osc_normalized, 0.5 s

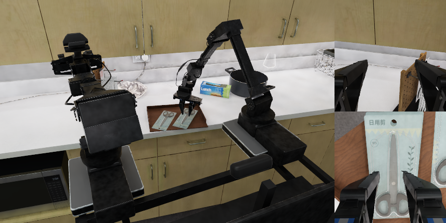R 401 -194 49, -3 10 -99, 70 71 5, 32. L 294 312 466, 100 7 5, 7 -100 0, 65. Camera -591 313 747, 79 -32 -53, -37 -93 0

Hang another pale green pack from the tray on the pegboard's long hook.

[0.028, 0.022, -0.113, 0.012, -0.003, -0.031, -0.03, 0.000, 0.000, 0.000, 0.000, 0.000, 0.000, -1.00]
